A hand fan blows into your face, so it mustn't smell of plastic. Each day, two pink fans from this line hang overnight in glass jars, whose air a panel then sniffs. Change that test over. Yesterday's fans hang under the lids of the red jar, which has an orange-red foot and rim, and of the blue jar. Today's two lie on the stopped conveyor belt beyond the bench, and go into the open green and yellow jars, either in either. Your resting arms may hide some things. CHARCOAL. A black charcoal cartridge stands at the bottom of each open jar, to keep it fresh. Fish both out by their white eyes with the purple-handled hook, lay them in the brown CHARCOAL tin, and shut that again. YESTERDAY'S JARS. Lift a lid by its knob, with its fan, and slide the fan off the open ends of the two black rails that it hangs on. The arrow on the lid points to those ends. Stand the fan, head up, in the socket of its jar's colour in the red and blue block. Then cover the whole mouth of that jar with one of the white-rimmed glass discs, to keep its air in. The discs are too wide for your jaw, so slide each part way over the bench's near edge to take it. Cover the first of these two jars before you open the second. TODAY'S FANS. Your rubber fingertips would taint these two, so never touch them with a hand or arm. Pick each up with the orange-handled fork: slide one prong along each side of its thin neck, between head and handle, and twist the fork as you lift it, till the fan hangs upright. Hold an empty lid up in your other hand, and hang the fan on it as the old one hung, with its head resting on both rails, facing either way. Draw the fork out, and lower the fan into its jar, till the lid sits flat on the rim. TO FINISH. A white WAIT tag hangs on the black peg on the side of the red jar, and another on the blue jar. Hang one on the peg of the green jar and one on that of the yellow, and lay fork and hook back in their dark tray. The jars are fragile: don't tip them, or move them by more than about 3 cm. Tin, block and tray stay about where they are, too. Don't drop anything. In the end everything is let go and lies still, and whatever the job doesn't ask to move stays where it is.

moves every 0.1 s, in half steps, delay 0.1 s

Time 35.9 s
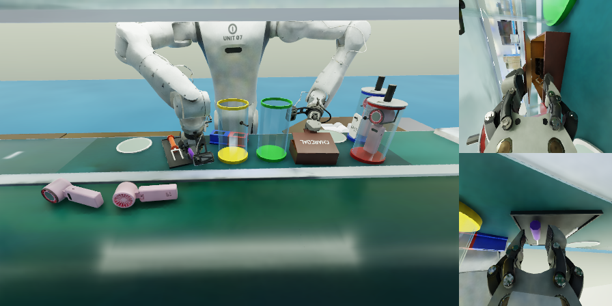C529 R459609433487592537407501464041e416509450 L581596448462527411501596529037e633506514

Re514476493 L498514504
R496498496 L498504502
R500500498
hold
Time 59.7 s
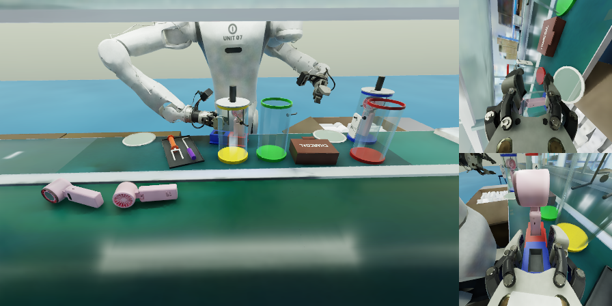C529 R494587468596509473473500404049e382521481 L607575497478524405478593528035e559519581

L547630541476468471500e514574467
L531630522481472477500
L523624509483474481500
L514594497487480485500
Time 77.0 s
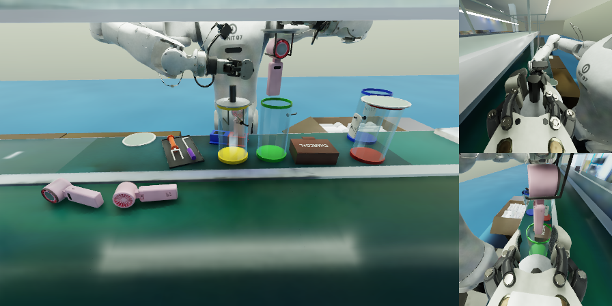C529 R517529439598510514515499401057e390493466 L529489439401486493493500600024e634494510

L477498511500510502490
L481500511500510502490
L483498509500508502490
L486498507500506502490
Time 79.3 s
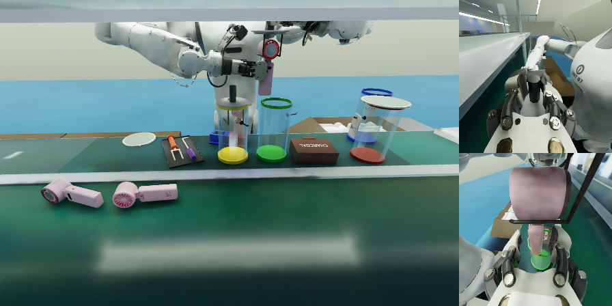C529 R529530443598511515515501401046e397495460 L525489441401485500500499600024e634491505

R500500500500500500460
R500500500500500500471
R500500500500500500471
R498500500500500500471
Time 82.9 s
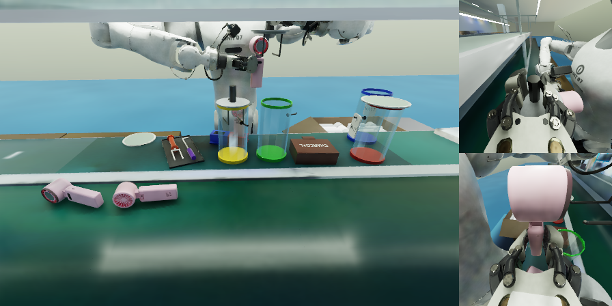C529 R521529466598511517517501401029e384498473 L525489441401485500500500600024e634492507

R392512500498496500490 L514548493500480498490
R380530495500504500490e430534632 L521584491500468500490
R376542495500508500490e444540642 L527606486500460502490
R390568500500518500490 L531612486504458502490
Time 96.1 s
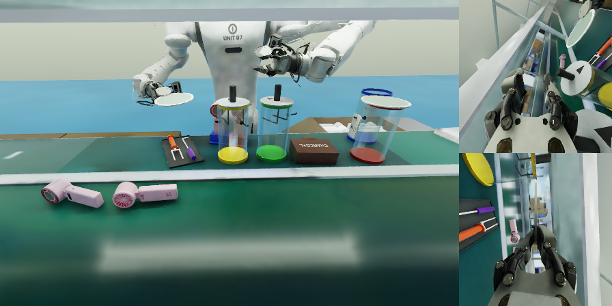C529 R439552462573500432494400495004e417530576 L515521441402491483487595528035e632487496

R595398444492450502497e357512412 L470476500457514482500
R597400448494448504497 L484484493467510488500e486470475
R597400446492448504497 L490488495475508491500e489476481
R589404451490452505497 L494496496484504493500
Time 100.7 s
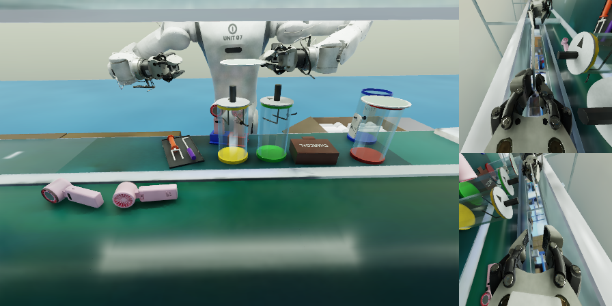C529 R457531444593493465483405475031e381528544 L528524440404501474500600502004e631501520

R475582516545534475500 L645520508506454508497
R475584516547534475500e534476570 L641522520506454506497
R475582516547534475500e527468558 L636524528506456504497
R477586519547534477500 L632524538508456502497
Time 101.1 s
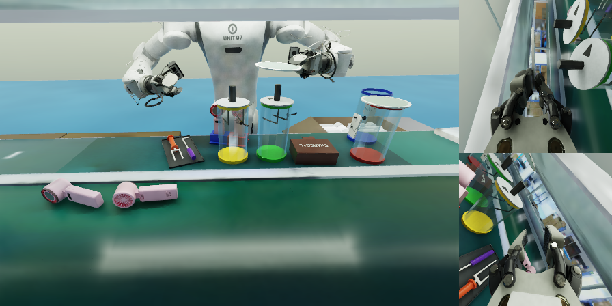C529 R451548446580493441459421454033e390528558 L556527444416497445494600505004e616515555

R475584517545534477500 L633524542508456502497
R475582516545532475506 L631524548506456500497
R475582516545532475506e522482529 L631524554506456500497
R475584516545532477506e517482523 L628524561506456500497e397496556
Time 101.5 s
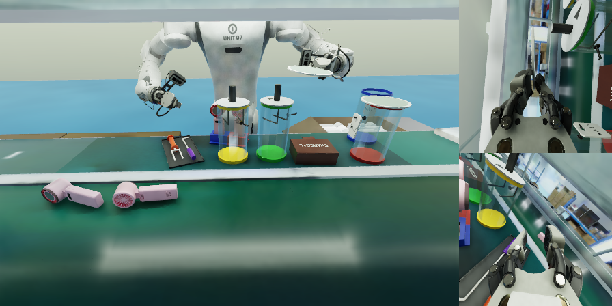C529 R446565448563503423436446445037e396525567 L582532453436499423492599506004e597512573

R475584517547532477500 L626524563506456498497e400508542
R473584516547532477500 L624522565504456498497
R475584516545532477500 L622524567502456496497
R477576513541530480500 L622528571502456494497e435516512
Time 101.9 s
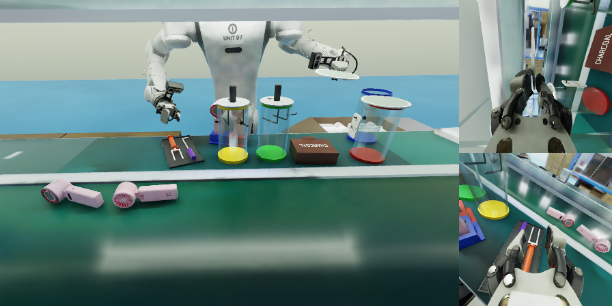C529 R440582452546522414417476449040e400523571 L607536466462503407492600506004e580513580

R479570513539528480500e512504505 L620530571502456494497e442528503
R483550509529522484505e504504502 L622530569498456494497
R488538507519514489505 L620534567498458494497
R492524502512510493500 L612536558498462494497
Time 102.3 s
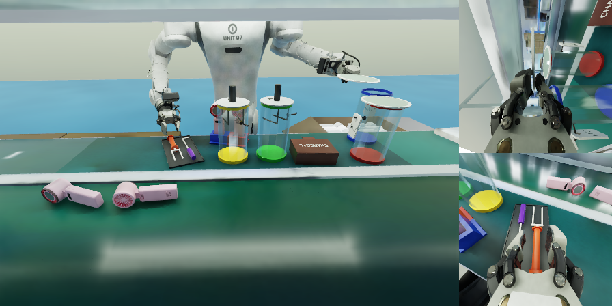C529 R436595454536537414408497460044e403525572 L634544481495503400496600503004e571517581

R494516500510508495500 L603534548496466494497
R496506498504504498500 L578526531496474494497
R500498496 L557520523498482496497
R500496498 L535512512498490498497
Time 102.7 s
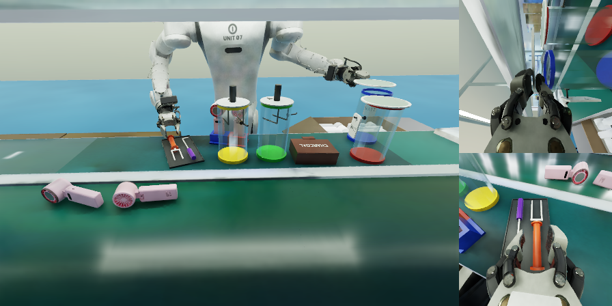C529 R436596454534539415407500463044e403525572 L647549487511501401498600501004e571521580

L527508508498492498497
L514504501
L506500500
hold
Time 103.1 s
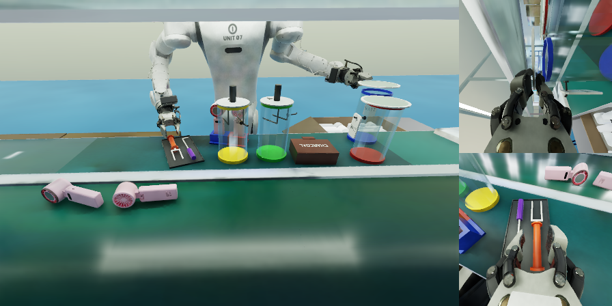C529 R436596454534539415407500463044e403526572 L650550489515500401499600500004e572523579

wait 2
R502518492 L504508498502502500497
R503532486 L504516500
R503532486 L504518500502500502497
R503524488 L502516500
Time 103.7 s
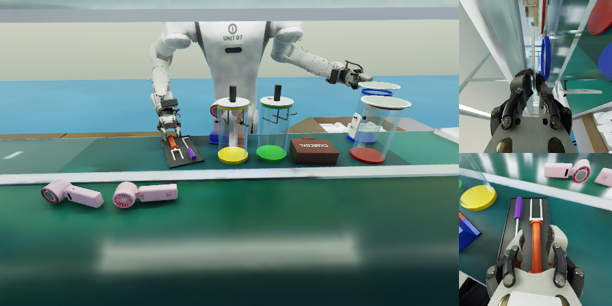C529 R436601452534539415407500463044e403529570 L651552489515501401499600501004e572524578

R502522492 L500514498
R502520494 L500512498
R502516494 L500508498
R502512494 L500506498
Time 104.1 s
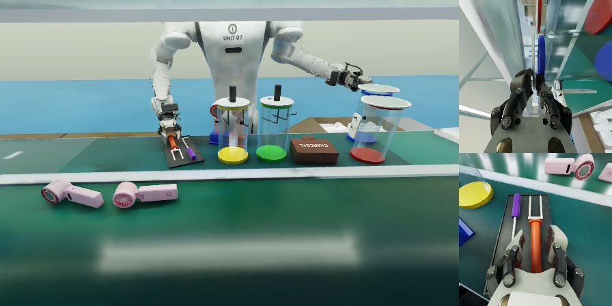C529 R436604451534539415407500463044e404532569 L652554489515501401499600501004e573525578

R502512496 L498508498
R502512496 L498510498
R502512496 L498510498
R502510496 L498508498
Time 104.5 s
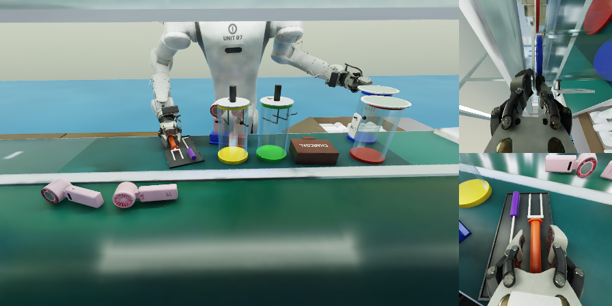C529 R436606450534539415407500463044e404534568 L652555489515501401499600501004e573525578

R502506498500500500460 L498504498502502500522
R500502500500500500460 L498502498502502500522
R500504502500500500468 L498502500500500500517
R500504500500500500481
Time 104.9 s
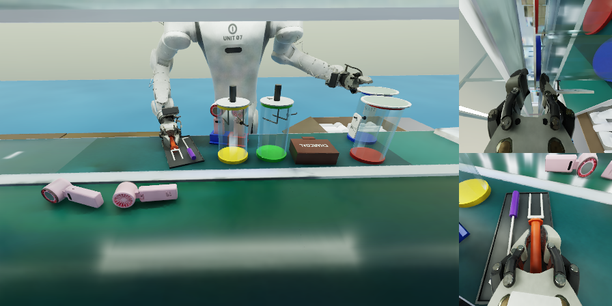C529 R437607450534539414407499463020e404535567 L651556488514501401499600501024e573525578

R500504500502500500481
R500502502502500500481
hold
hold
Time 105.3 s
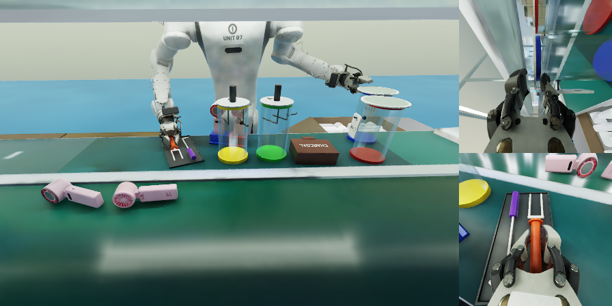C529 R437607450534539414407500463020e404534567 L651556489515501401499600501024e573525578

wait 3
R500478500 L497498522
R500454500 L495498546
R496442492498502492490 L489498549504502504500
R487444483497506486490 L482496537506504506500
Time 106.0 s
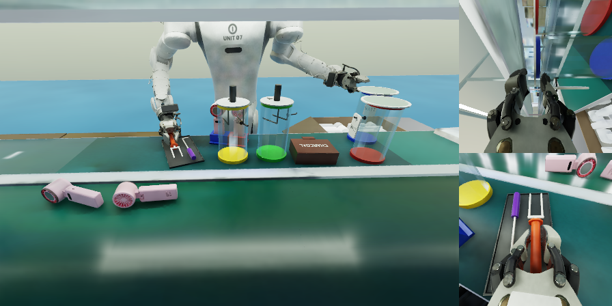C529 R436601451534540415407502464020e403532569 L649556494513502401497600502024e571523579

R472468474501512478490 L458490498515510513500
R462482466500518468490 L438488466521514521500
R447492457502522460490 L404488442528524526506
R439494451503524454490 L384492435532528532506
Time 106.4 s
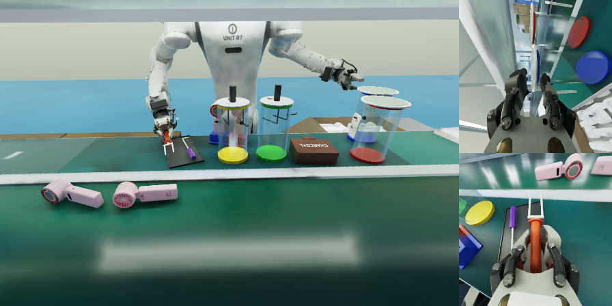C529 R429599446533536413406525475020e403533568 L637554490502517401484597516026e570514582

R433492446503526452490 L374494429536532534507
R431492446503526452490 L372496427536532534500e516474503
R431490448503524452490 L372498429534534532506e530500496
R431490448501524452490 L379492425530532530500
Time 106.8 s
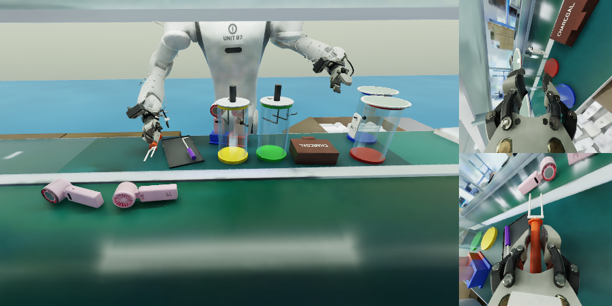C529 R416600437529530409419558494020e403540563 L612555476475539411467583546034e575506583

R431490446501524452490 L383494425532536530506
R431492446503524452490 L385496427534538530500e612530459
R429492446501524452490 L395494426534538530505e630540436
R429492446501524452490 L401486422530538530500
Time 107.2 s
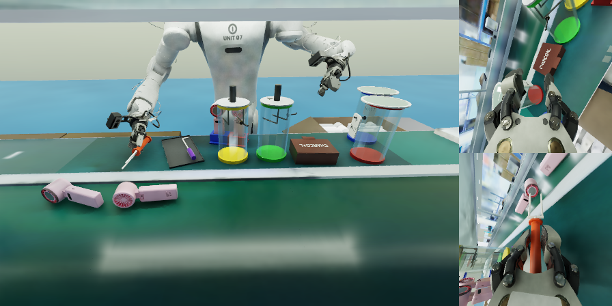C529 R403600428522524406445583509020e402545556 L590554461445549432463559572040e595508574

R429494448501524452490 L406488427532542528505
R431494448501524452490 L414488429530542526500e652486355
R435494454501522456490 L420486431530542526506e642444331
R443492457500518460490 L424492440533542524500
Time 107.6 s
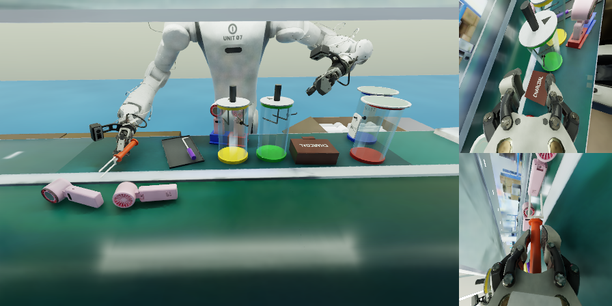C529 R391601420515522404480596518020e401550548 L571551447419545462477534591046e621508548

R456492467498514470490 L429490450533544522505
R466494474499512480490 L429486454531544522500
R479494481497508486490 L434486466529540518505
R485492487497506490490 L440490475527538514500
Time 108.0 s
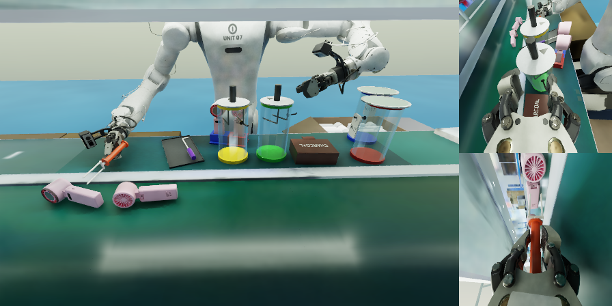C529 R384602416512520403498598520020e402553544 L556547438406534498502511599051e633496512

R489492491498504496490 L453492489521530511500
R494490492 L466500496514522507500
R496490494 L478500499510512505500
R496490494 L484502499506508502500
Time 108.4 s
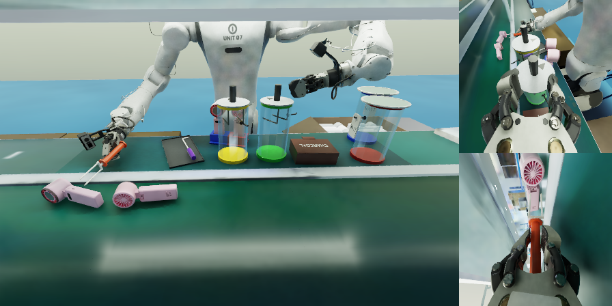C529 R384602415511520403500598520020e402554543 L548545437405527517518501598053e631489492

R496490494 L492500500
R498490494 Le493488488
R498492494 Le496490492
R500494496
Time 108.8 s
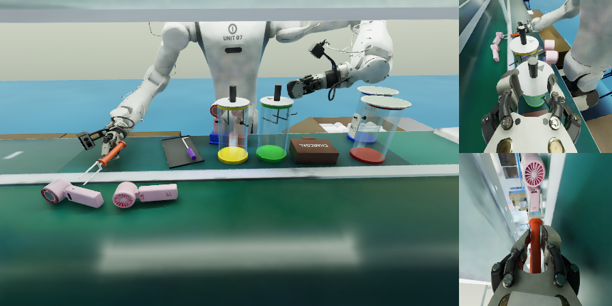C529 R383601415510520402500598520020e402554543 L547545437405526519520500598053e629487489

R500496498
hold
hold
hold
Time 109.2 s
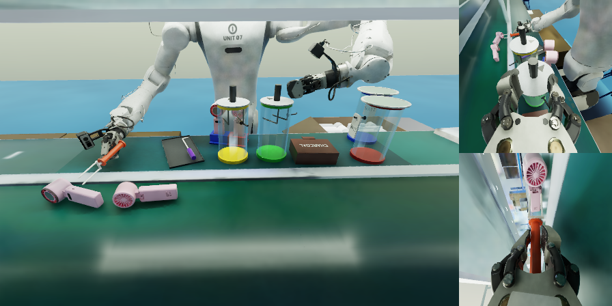C529 R383601415510519402500598519020e402554542 L547545437405526520520500598053e629487488

hold
R495500486500498500490 L478506501
R490500473500496498490 L456510503500500502500
R490502469 L447514513
R490506471 L453514515
R492508472 L465510512e484480475
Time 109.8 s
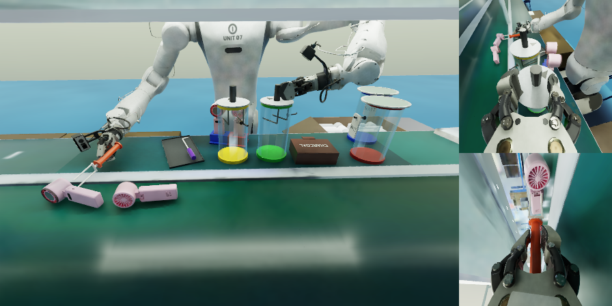C529 R381601409512518402500598519020e401555537 L538547438405525519519500598053e627486484

R492508472 L475508510e484476475
R494506472 L488506507500502498460
R492508474 L496502504500500500460
R492506474 L500500502500500500460
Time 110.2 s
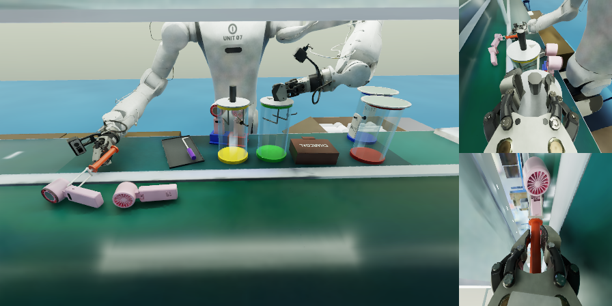C529 R380602404512518402501598519020e400557532 L535548439405525519520500598024e625483481

R492506472 L500500500500500500477e491484490
R492506472 L500500498500500500477e489480489
R492506474 L500500498500500498477
R495504484
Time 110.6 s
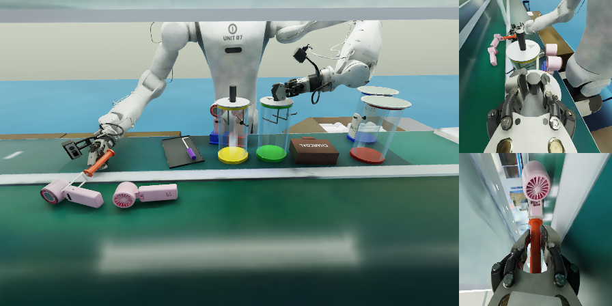C529 R378603399512519402501598519020e400558526 L535548439405525520520499598024e624481480

R497504486
R495504486 Le487480487
R495502486 Le485476485
R497502490
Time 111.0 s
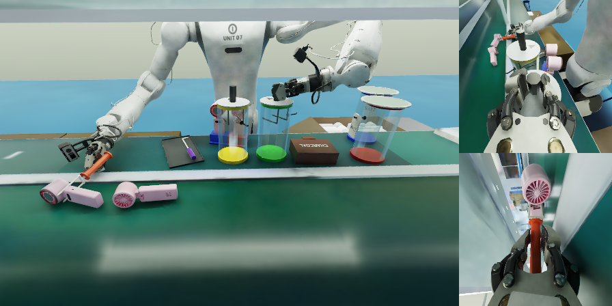C529 R378603396512519402501598519020e400558523 L535548439405525520520499598024e624480479

R497504490
R497504490
R497502490
R498502492 Le485480485
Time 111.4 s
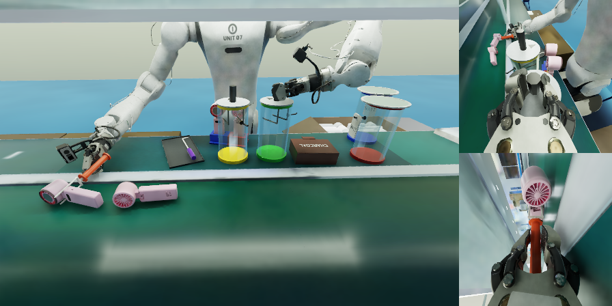C529 R377603394512519402501598519020e400558521 L535548439405525519520499598024e623478478

R498502496 Le487482487
hold
hold
hold
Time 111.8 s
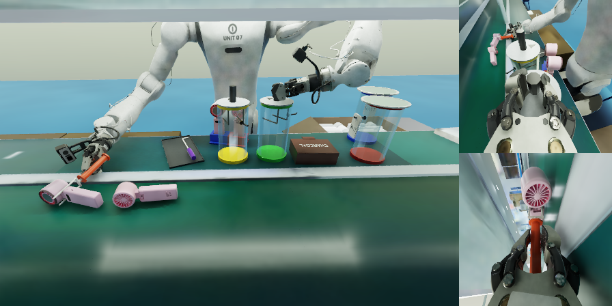C529 R377603394512519403500598519020e400558520 L535548439405526519520500598024e622477477

hold
hold
hold
hold
hold
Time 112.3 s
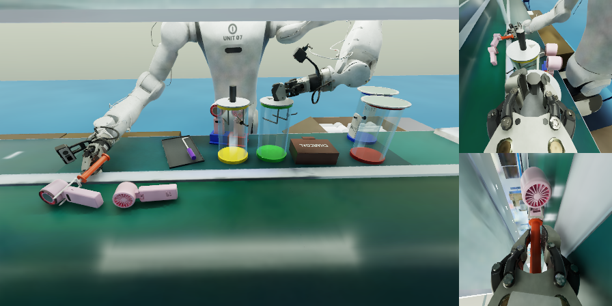C529 R377604394512519403500598519020e399558521 L535548439405526519520500598024e622476477

R502490500501500510490 L500478500
R504480500501500518490 L500456500
R510464499502498528490 L500418500
R510456497502498536490 L500400504
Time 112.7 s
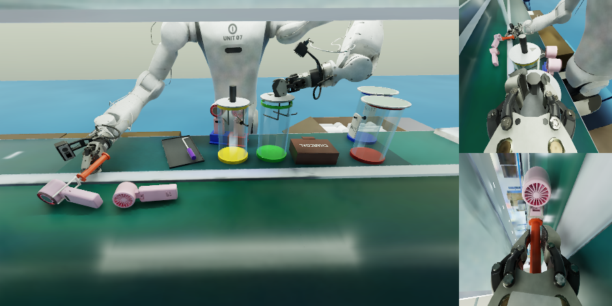C529 R378600394509523403485597521020e397556524 L535538438405526519520499598024e622472482

R512448497500496540490 L498400498498496502490e501448544
R512450497500496540490 L496412496498490502490e492440539
R512454497500496540490 L491430490500476500490
R514456497500496540490 L487438483500464500490
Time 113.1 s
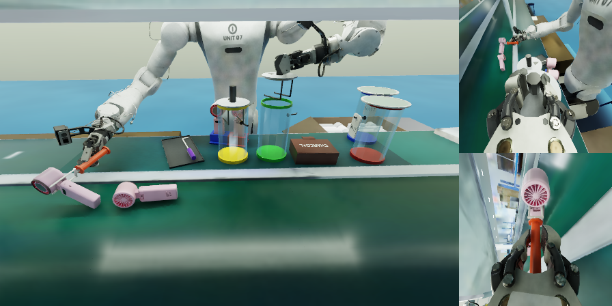C529 R379592393505525403460589521020e394553528 L534522436404525509509500600024e622462491

R516458497502496540490 L487422479500454500490
R518458497502496540490 L488404475500448498490e449396593
R518458497502494540490 L497400478500450498490e432394598
R518460497502494540490 L503410482500456496490
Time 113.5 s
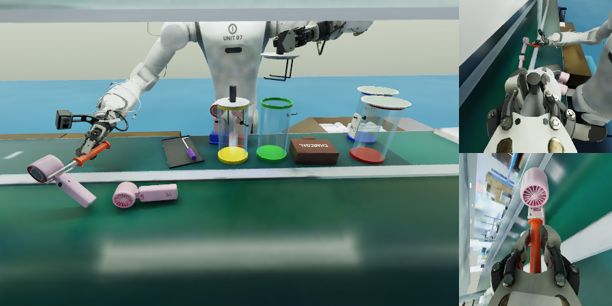C529 R382585393500529404436573522020e390548530 L533505429407524474472498596024e615448507

R520462495504494540490 L501432488500468498490
R522462495504494538490 L498452494498476498490
R524460493504494538490 L496472498500484498490
R524460493506496540490 L496480500500492498490e486492527
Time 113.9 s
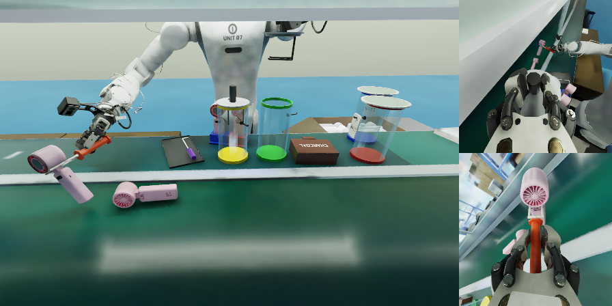C529 R385579392495533406417552523020e385543529 L533493426414525455454499589024e604437519

R526460492506496540490 L496492502e501502512
R527458490506496540490 L494496504
R529464490508496540490 L496500504
R531464488508498540490 L496500504
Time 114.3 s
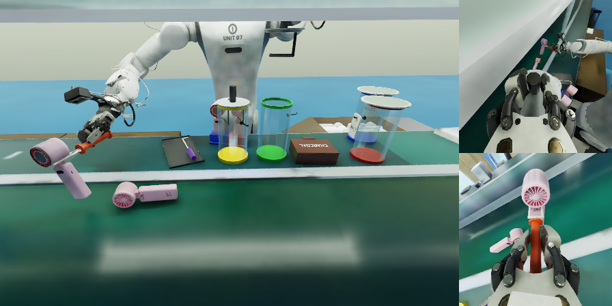C529 R390573391485538409405521524020e380536524 L533492425415526454452500588024e603436521

R531466488506498536490 L496500504
R529466488504496532490 L496500504
R548458501501486522490
R567446512499476512490
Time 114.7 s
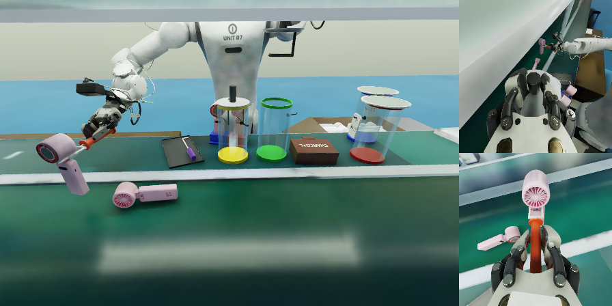C529 R398567391484539409402502518020e376529520 L533492426415525454453499588024e603436521

R584436529498464506490
R588434539498458502490e480440535 Le510508503
R587432547496454502490e493462549 Le510508503
R577436552496456502490
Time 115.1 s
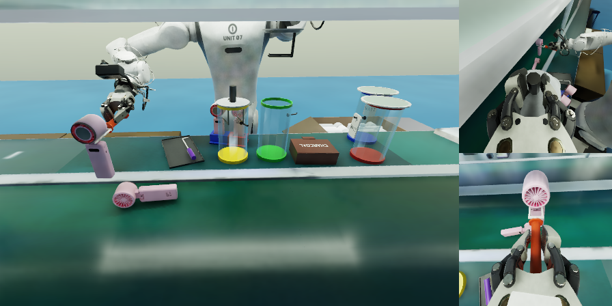C529 R415555397509538408400501490020e373522525 L533492426415525455453499588024e604437521

R569436552498458500490
R565434550498458500490
R567428544496458500490
R569426542496458498490
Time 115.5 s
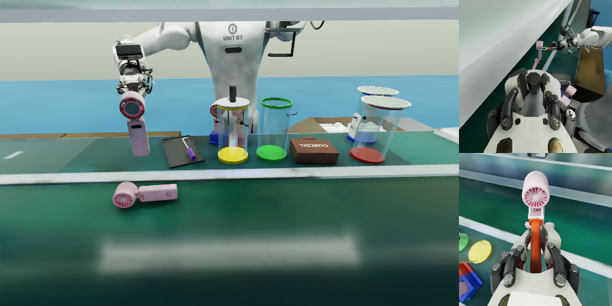C529 R430544408538539416409500459020e374522532 L533492426415525454453499588024e604437522

R576424540496456498490
R580424535494458500490e482462473
R588426531494458500490e475442455
R596432530498458500490
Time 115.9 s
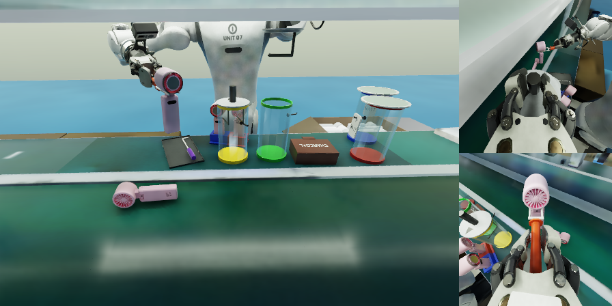C529 R447530416563537432427500432020e372517528 L533492426415525454453499588024e604437522

R600440528498460500490
R600442524496462502490 Le510508503
R594454525496466500490 Le510508503
R588464527498468500490
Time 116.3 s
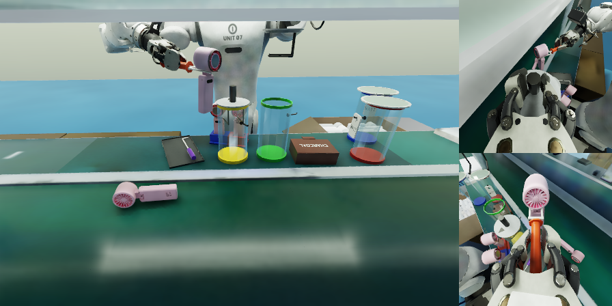C529 R468520423579537452449499414020e369503515 L533492426415525454453499588024e605438522

R576474528500474500490
R568480526498476500490
R558486525498480500490
R550492525500484500490e508482463
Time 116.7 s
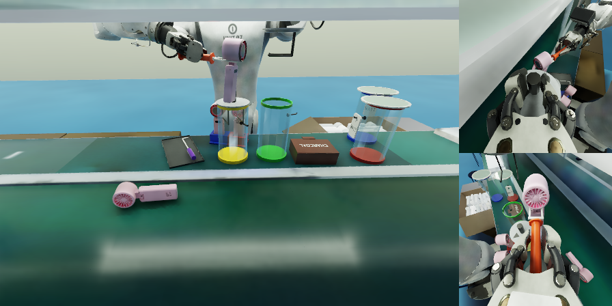C529 R482517429586538467465499406020e370493505 L533492426415525454453499588024e606438522

R539494524500486500490e506494472
R535498524500486498490
R529500520500490498490
R525500519500492498490
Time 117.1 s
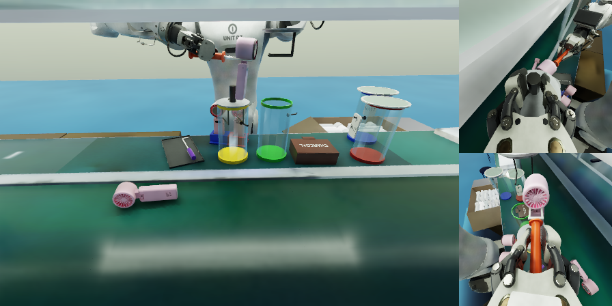C529 R489517434589539476474499403020e372490499 L533492426415525454453499588024e606438522

R521498517500492498490
R519498515500494498490
R515498511500496498490 Le508508502
R515498509500496498490 Le510508503
